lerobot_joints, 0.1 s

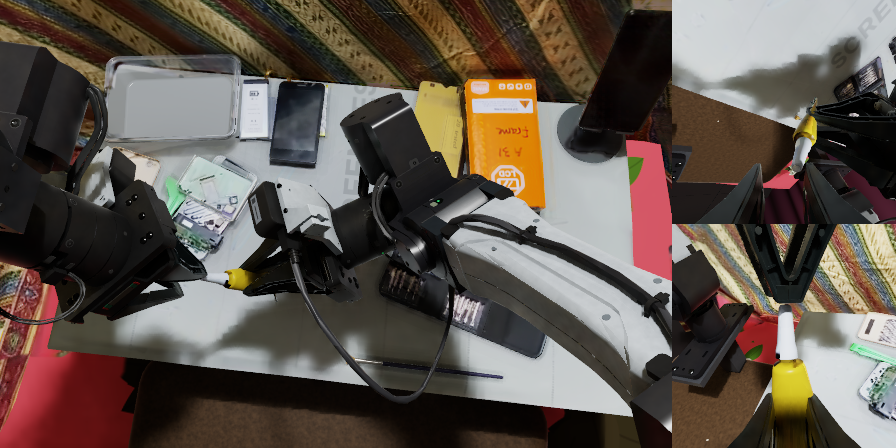R joints 34 106 58 -7 -68 -41, 228 90 124, -34 89 -30, 94 29 -19, 20. L joints -8 81 71 -81 25 -40, 218 147 176, -6 -42 -90, 55 -77 33, 26. Camera 126 7 663, 28 1 -96, 1 -100 -1
{"right_j1.pos": 33.7, "right_j2.pos": 105.8, "right_j3.pos": 58.0, "right_j4.pos": -7.5, "right_j5.pos": -68.3, "right_j6.pos": -41.2, "right_grip.pos": 20, "left_j1.pos": -7.8, "left_j2.pos": 81.0, "left_j3.pos": 71.5, "left_j4.pos": -80.6, "left_j5.pos": 25.4, "left_j6.pos": -40.1, "left_grip.pos": 26}

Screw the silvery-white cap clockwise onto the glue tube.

{"right_j1.pos": 33.7, "right_j2.pos": 105.8, "right_j3.pos": 58.0, "right_j4.pos": -7.4, "right_j5.pos": -68.3, "right_j6.pos": -41.2, "right_grip.pos": 13, "left_j1.pos": -5.6, "left_j2.pos": 78.8, "left_j3.pos": 68.8, "left_j4.pos": -77.6, "left_j5.pos": 32.5, "left_j6.pos": -45.0, "left_grip.pos": 26}
